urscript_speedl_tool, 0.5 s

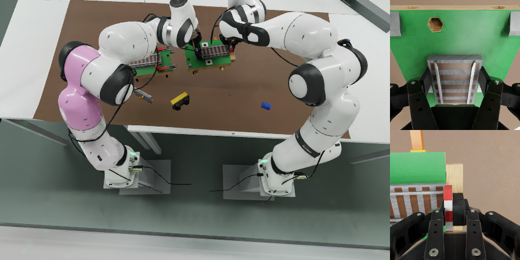R 198 937 750, 5 100 1, 99 -5 16, 27. L 35 956 719, 26 97 5, -18 -1 98, 67. Camera 1042, 1 95 30, 100 -1 0

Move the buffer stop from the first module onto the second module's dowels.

speedl(in_tool([-0.001, -0.046, 0.000, 0.00, 0.00, 0.00]), a=5) # right
rq_move(253) # right
speedl(in_tool([-0.001, 0.000, -0.001, 0.00, 0.00, 0.00]), a=5) # left
rq_move(178) # left
